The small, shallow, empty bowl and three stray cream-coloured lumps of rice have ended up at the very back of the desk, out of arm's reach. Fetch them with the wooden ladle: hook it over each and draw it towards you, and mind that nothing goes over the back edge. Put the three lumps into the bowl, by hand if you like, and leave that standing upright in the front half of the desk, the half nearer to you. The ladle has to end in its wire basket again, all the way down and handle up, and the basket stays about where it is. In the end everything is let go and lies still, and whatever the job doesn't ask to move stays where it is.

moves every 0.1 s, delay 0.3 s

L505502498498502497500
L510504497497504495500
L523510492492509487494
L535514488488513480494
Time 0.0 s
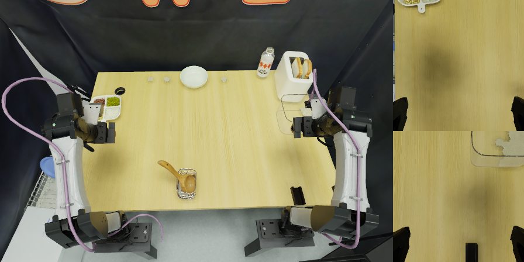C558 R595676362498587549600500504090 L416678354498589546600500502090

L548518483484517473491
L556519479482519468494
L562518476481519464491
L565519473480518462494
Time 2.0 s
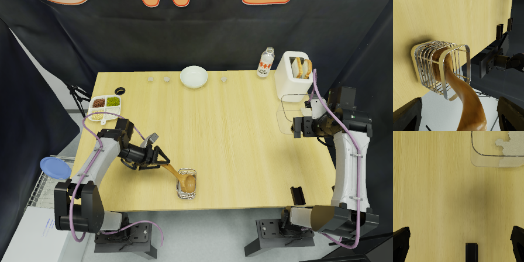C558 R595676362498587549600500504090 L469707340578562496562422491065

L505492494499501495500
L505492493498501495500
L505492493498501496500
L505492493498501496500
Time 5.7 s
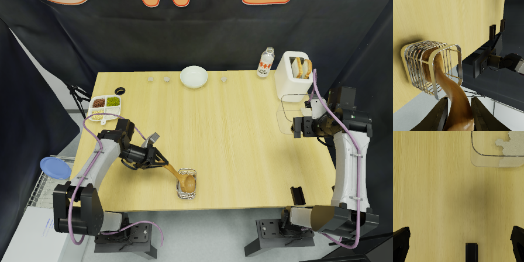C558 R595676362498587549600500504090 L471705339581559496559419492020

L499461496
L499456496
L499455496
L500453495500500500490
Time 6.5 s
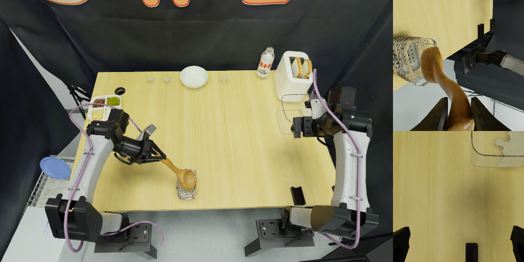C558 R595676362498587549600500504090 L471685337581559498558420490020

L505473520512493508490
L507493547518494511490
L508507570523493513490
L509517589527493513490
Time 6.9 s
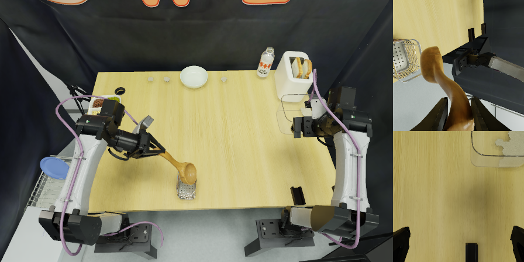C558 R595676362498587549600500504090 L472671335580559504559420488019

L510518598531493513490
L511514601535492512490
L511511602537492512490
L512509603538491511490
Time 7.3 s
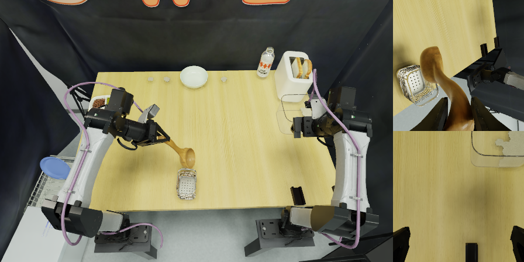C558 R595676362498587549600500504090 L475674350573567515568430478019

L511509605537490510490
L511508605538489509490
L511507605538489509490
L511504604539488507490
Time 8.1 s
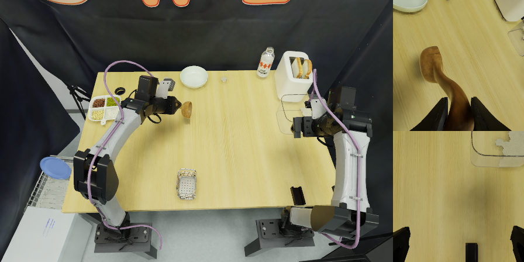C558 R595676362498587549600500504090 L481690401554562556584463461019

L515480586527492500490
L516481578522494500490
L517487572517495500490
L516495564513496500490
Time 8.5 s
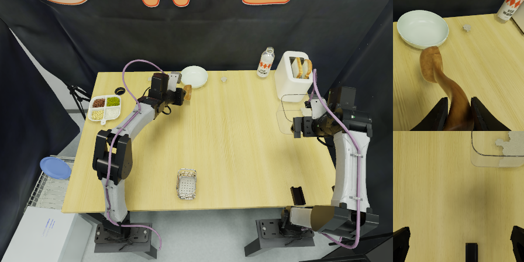C558 R595676362498587549600500504090 L485699426546553571589475461019

L515503557509496501490
L510507543506496502490
L506508532504496502490
L501506518503497503490
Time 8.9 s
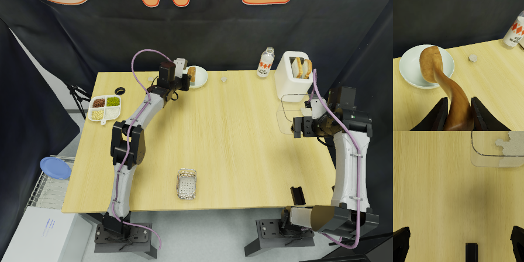C558 R595676362498587549600500504090 L490698447546542578589479460019

L499502511503497502490
L498500508504497502490
L498498509505497502490
L499496510506497501490
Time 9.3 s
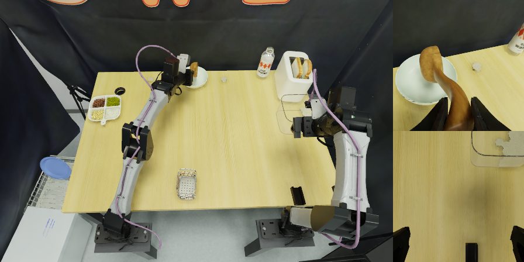C558 R595676362498587549600500504090 L492700455545542579589479460019

L499495510506497501490
L499494511507497501490
L499494511507497501490
L499495511507497501490
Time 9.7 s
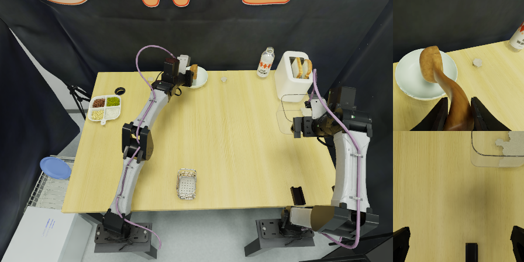C558 R595676362498587549600500504090 L492702454545544578589479461019

L499495511507497501490
L499495511507497501490
L499495511507497501490
L499495511507497501490
L499495510507497501490
L500495508506498500490
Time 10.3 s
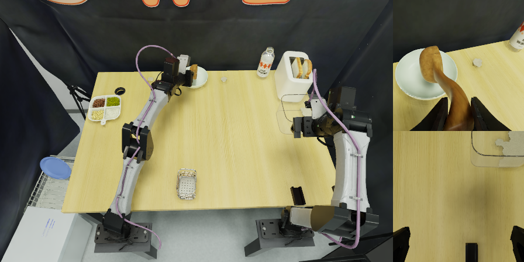C558 R595676362498587549600500504090 L492701454545544578589479461019

L500495505504499500490
L501496504503499500490
L501497503
L501497502
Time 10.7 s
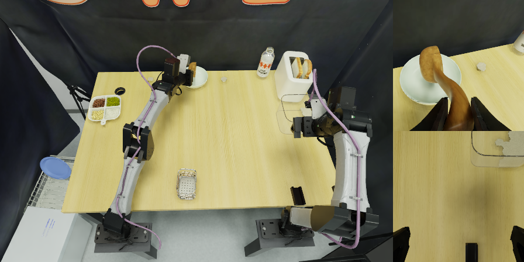C558 R595676362498587549600500504090 L492701456543542580590481462019

L501498501
hold
hold
hold
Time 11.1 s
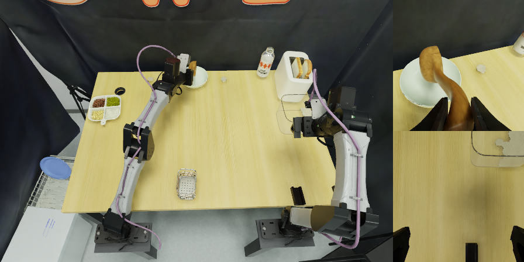C558 R595676362498587549600500504090 L492700457542541581591482462019

hold
hold
hold
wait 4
L499502500
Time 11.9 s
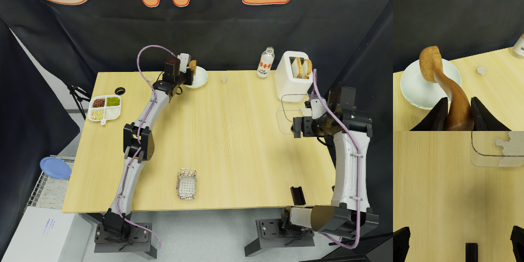C558 R595676362498587549600500504090 L492700457542540581591482462019

L499506500
L500511500
L500520499499500499490
L500523499
L500520498501499497490
L500508499503499496490
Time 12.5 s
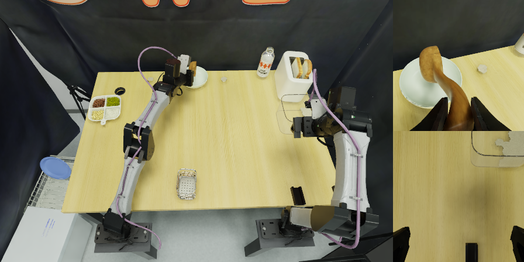C558 R595676362498587549600500504090 L492704457542541581591482462019

L498498493501499496490
L497498486497499497490
L494494472493499499490
L492491462489500500490
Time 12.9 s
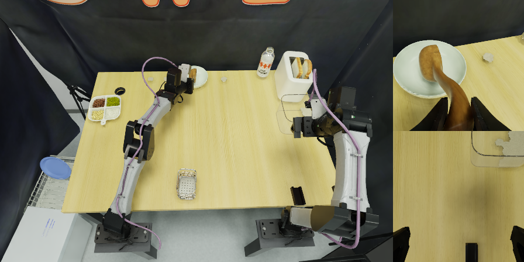C558 R595676362498587549600500504090 L492715457542541581591482462020

L490488450487500500490
L488487444485501500490
L486488438485502500490
L486489435485504500490
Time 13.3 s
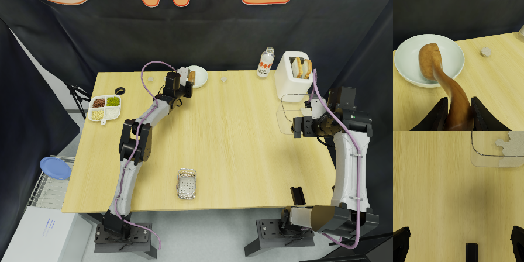C558 R595676362498587549600500504090 L491715450542543580591482462020

L486491432486505500490
L487492429486507500490
L486494428487508501490
L486496427488508501490
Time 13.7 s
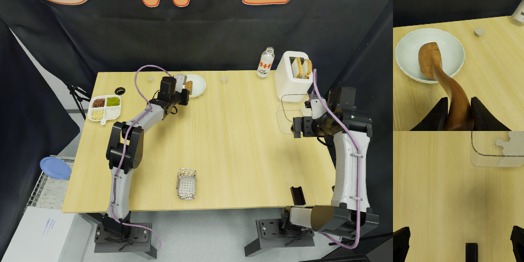C558 R595676362498587549600500504090 L487712433542552575591479463019

L486498427489509501490
L486499427490509501490
L486500427491510501490
L486502427492510501490
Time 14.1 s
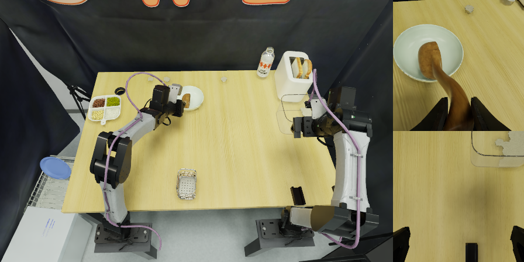C558 R595676362498587549600500504090 L483710413546558568589477460019

L485503427493510500490
L484505427494510500490
L484506427495511499490
L483507428496511499490
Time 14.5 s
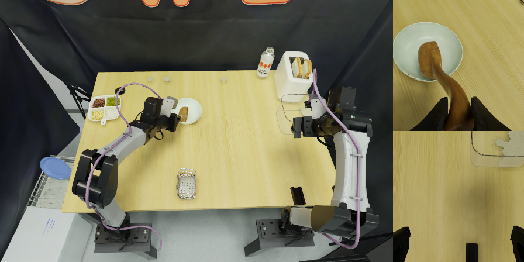C558 R595676362498587549600500504090 L479709393549561562586477454019

L483509432497511499490
L483510435498510498490
L485511443499509498490
L487512447499509497490
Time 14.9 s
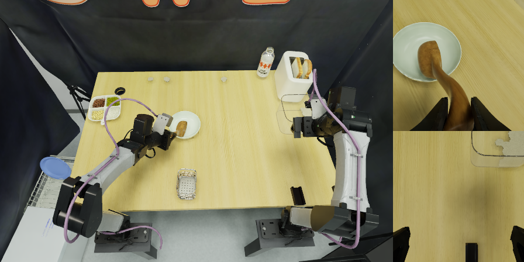C558 R595676362498587549600500504090 L475710372555561557581477446019

L490511456499508497490
L491511461498507497490
L495507472497506498490
L497504479495504498490
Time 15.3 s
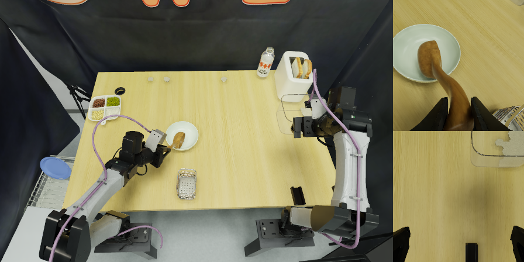C558 R595676362498587549600500504090 L470711357560557556577479440019

L499490487495503499490
L500476490494503499490
L501456494495502499490
L501441497497502498490
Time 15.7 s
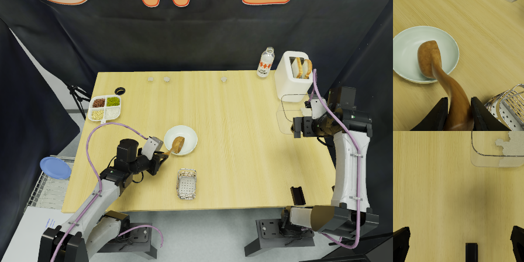C558 R595676362498587549600500504090 L469711351562555556575480437019

L496450507501503502490
L491468515502503507490
L483498533508504515490
L478514547514506521490
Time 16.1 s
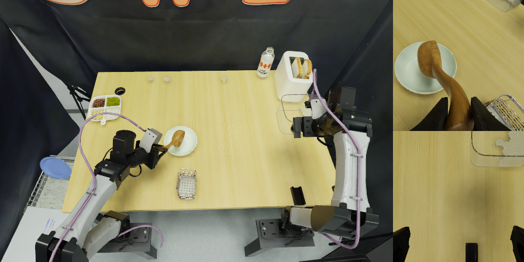C558 R595676362498587549600500504090 L469697353563554556574481436019

L473520559521507526490
L472515569527509529490
L473507574531510530490
L472502578533510532490
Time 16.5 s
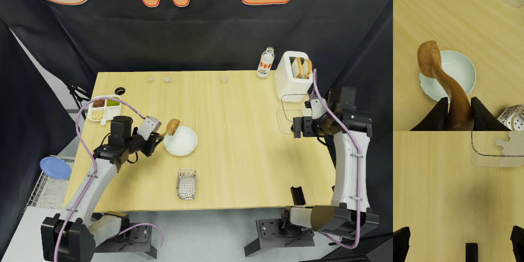C558 R595676362498587549600500504090 L464697365556559557574495433019

L471502579532510533490
L470503580530509535490
L469503580527509536490
L469504579525509537490
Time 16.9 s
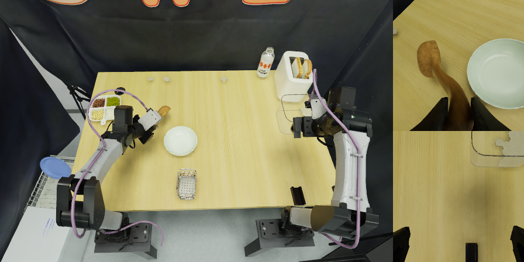C558 R595676362498587549600500504090 L455707387543562565563531429019

L468504578523508537490
L468506577521507537490
L473506573516505532490
L478506569512504526490
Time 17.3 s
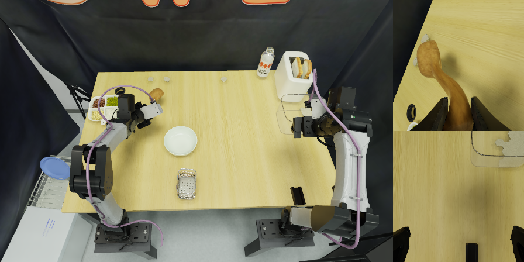C558 R595676362498587549600500504090 L446714411528560575538564434019

L485503562508502516490
L490503556505501509490
L493503540502500504490
L494505527
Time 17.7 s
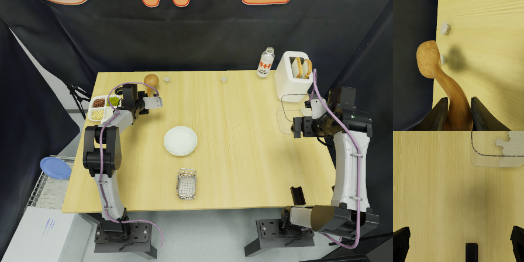C558 R595676362498587549600500504090 L439720434515556581511581442019

L494506511497499500490
L494504504496499499490
L494503499496499499490
L494502499497499499490
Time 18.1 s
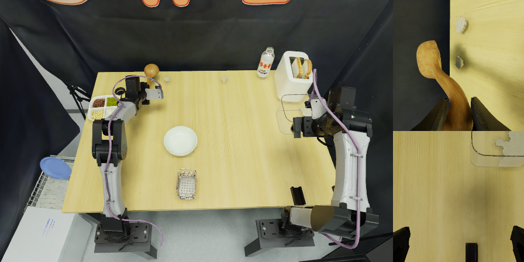C558 R595676362498587549600500504090 L438720448513552584505584447019

L494501499497499499490
L494501499498498499490
L494501500498498498490
L494501500498498498490
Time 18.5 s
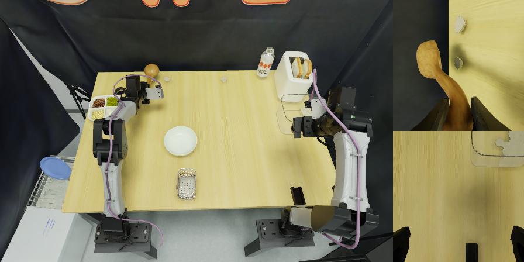C558 R595676362498587549600500504090 L438721449513554583504584446019

L494501500498499498490
L495501500498499498490
L495501500498499498490
L494501500498499498490
L494501500498499498490
L495501500498499498490
L495501500498499498490
L494501500498499498490
L494501500498499498490
L495501500498499498490
L495501500498499498490
L495501500498499498490
L495501500498499498490
L494501500498499498490
L495501500
L497500500
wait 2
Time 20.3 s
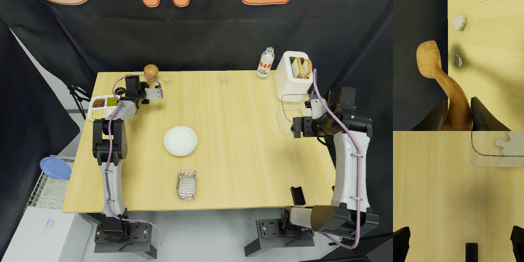C558 R595676362498587549600500504090 L437721449512554583505584445019

hold
L501504500
L501508501498499498490
L499517503
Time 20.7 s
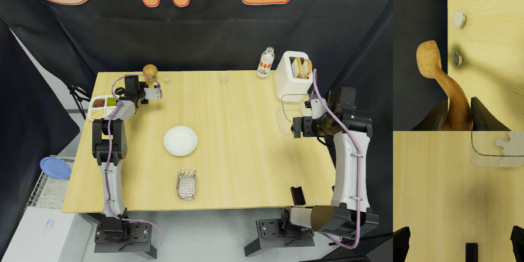C558 R595676362498587549600500504090 L437721449512554583505583445019

L498524505498498499490
L498529506498497500490
L496529508499497500490
L496521509501496500490
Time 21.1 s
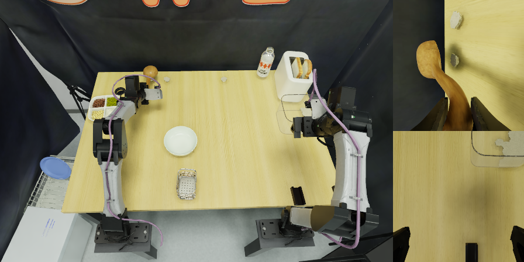C558 R595676362498587549600500504090 L437724449512556582505582443019

L496514509502496500490
L496506501502497500490
L496505493
L496503477499498500490
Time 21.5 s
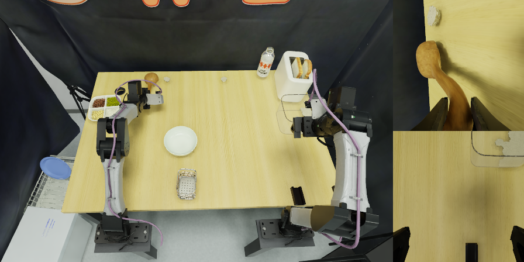C558 R595676362498587549600500504090 L436735450511559580506580441019

L496500463497498500490
L494496447494498500490
L494493440493498500490
L494492437494498499490
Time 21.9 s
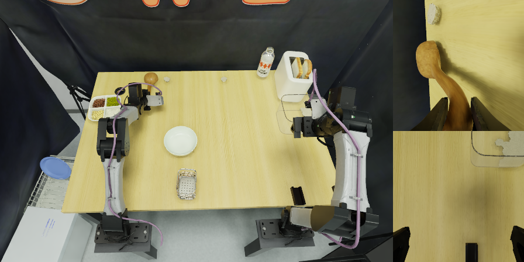C558 R595676362498587549600500504090 L436737449510556582506582443019

L494492436495498499490
L494492437495497499490
L494492437496498500490
L494492438496498500490
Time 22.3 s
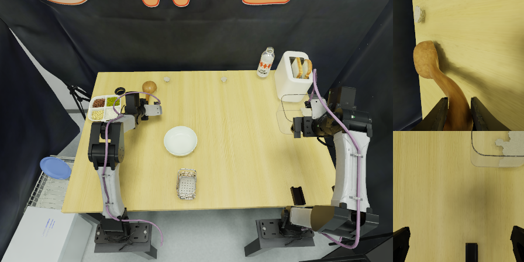C558 R595676362498587549600500504090 L436735431510561579506579439019

L494492438497498500490
L494493441498498500490
L494494443498498500490
L494495453
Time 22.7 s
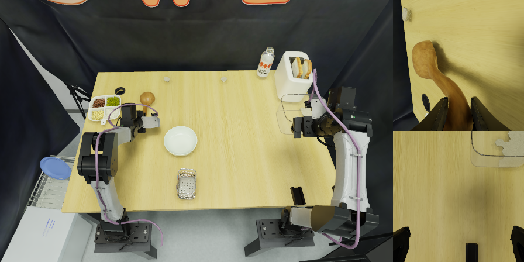C558 R595676362498587549600500504090 L435734412510564576507576435019

L494495461
L495494474
L496492482
L497480491
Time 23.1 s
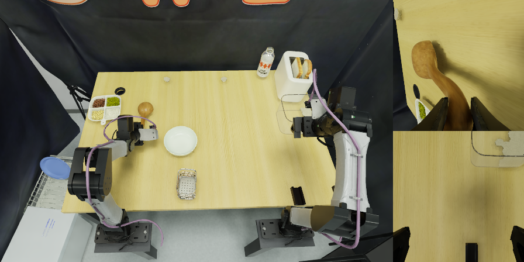C558 R595676362498587549600500504090 L435733396510566574507574433019

L498469495
L500456503
L502446512
L510456527503500499490
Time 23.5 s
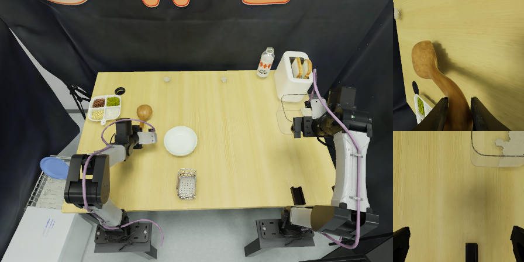C558 R595676362498587549600500504090 L435731391510566574507574433019

L517472536503502499490
L528493548502504500490
L535508556501505500490
L536510560502505500490
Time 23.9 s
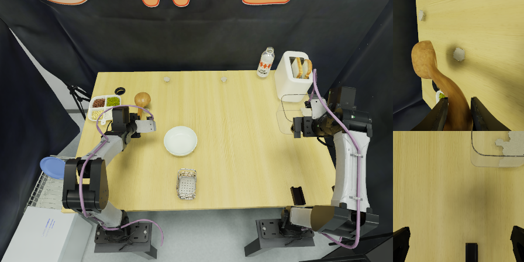C558 R595676362498587549600500504090 L435715400510562578507577437019

L534503564505505500490
L528498563506503499490
L524498561505502500490
L518503553503501500490
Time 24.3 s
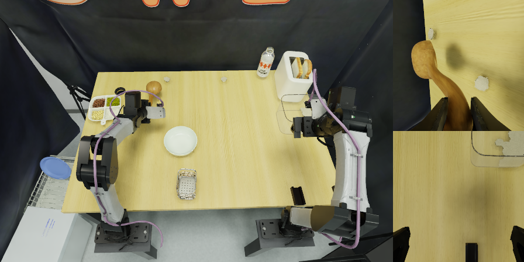C558 R595676362498587549600500504090 L445718420515562577503578437019

L514510547
L510512532
L507511521
L505507508497500501490
